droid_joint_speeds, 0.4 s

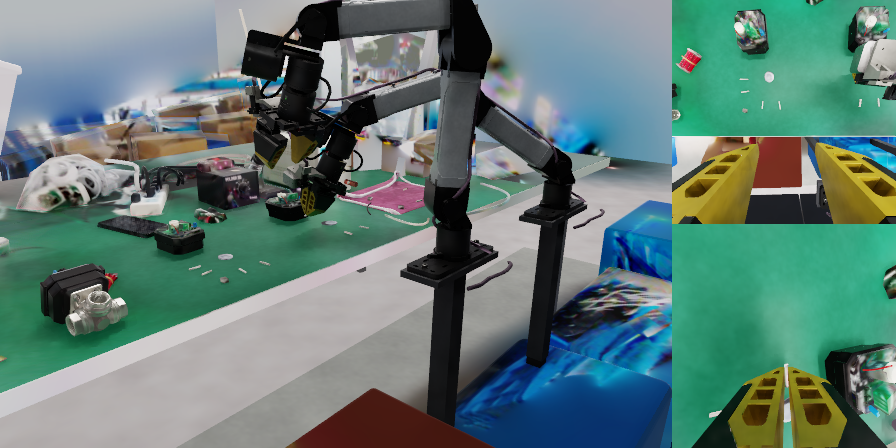R joints 53 147 131 -48 1 -34, 359 249 49, 27 34 -90, 96 -10 25, 3. L joints 50 87 81 -72 16 47, 233 434 209, 36 -1 -93, 1 -100 2, 57. Camera -520 1098 407, 65 -69 -30, -73 -68 0

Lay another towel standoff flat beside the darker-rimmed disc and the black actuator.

[0.00, 0.08, 0.08, -0.01, 0.00, -0.05, 1.00, 0.00, 0.00, 0.00, 0.00, 0.00, 0.00, 0.40]
